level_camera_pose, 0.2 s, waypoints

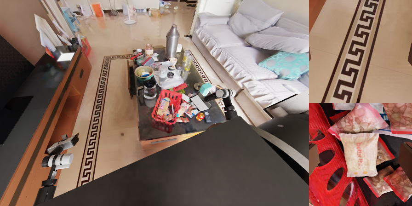R 308 756 496, -36 90 26, 64 43 -63, 59. L -643 836 261, -29 69 67, 92 -1 40, 74. Base. Head -23 54. Camera 867, 1 82 57, 100 -1 0
R577689374464590526564543437059 L339709315471569567592499540074 B500500500 E500500

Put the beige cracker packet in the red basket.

R574692373470590531566543438059
